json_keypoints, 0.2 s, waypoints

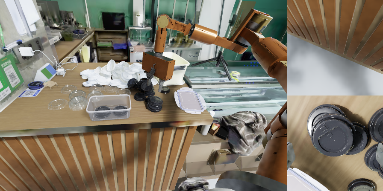R 576 -389 126, 0 4 -100, 98 18 0, 67. L 652 473 -329, 74 1 -67, 0 -100 -2, 84. Base. Head -32 34. Camera 107 -28 460, 70 -45 -56, -52 -85 4
{"right": {"points": [576.3, -394.7, 245.9, 532.9, -397.3, 125.9, 618.6, -381.6, 126.2]}, "left": {"points": [563.2, 471.4, -247.9, 652.3, 421.2, -329.4, 651.9, 524.9, -327.6]}, "base": [0.0, 0.0, 0.000], "head": [-0.551, 0.599]}

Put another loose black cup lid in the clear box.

{"right": {"points": [576.4, -394.8, 245.9, 532.8, -397.4, 125.9, 618.8, -381.6, 126.2]}, "left": {"points": [563.2, 471.5, -248.0, 652.2, 421.3, -329.4, 652.0, 524.9, -327.6]}}
